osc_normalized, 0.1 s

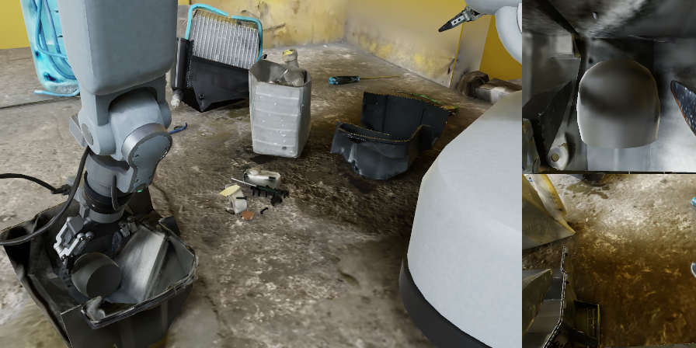R 260 -460 287, 79 13 -60, 15 -99 -2, 101. L 430 457 49, 41 7 -91, -8 -99 -11, 75. Camera -142 735 527, 55 -68 -48, -77 -64 0

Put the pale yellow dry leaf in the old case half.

[0.000, 0.000, 0.000, 0.000, 0.000, 0.000, -1.00, 0.000, 0.000, 0.000, 0.000, 0.000, 0.000, -0.50]
